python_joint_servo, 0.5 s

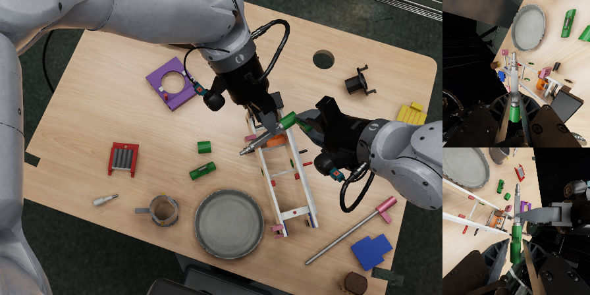R joints -1 -43 -41 -106 -12 -3 3, 389 -22 200, 28 67 -68, 33 60 73, 23. L joints 0 -65 46 -72 69 -39 40, 372 23 182, -33 -60 -73, 52 54 -67, 12. Camera 93 23 937, 27 9 -96, 33 -95 0
right.servo_j([-0.015, -0.749, -0.719, -1.842, -0.203, -0.045, 0.060])
right.gripper.move(0.023)
left.servo_j([-0.003, -1.126, 0.796, -1.263, 1.209, -0.685, 0.702])
left.gripper.move(0.012)

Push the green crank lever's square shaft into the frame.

right.servo_j([-0.017, -0.748, -0.720, -1.845, -0.211, -0.037, 0.055])
right.gripper.move(0.000)
left.servo_j([-0.003, -1.126, 0.796, -1.263, 1.209, -0.684, 0.703])
left.gripper.move(0.025)
